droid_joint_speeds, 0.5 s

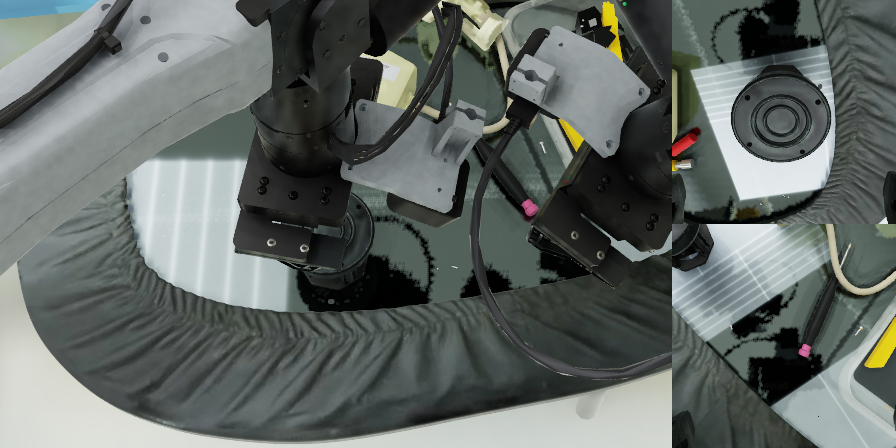R joints 28 75 57 -50 -10 -24, 245 -145 127, 24 33 -91, 81 -59 0, 98. L joints -48 113 103 -81 0 57, 251 34 131, 0 1 -100, -96 26 1, 97. Camera -2 0 700, 37 4 -93, -7 -100 -7

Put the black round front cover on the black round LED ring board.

done
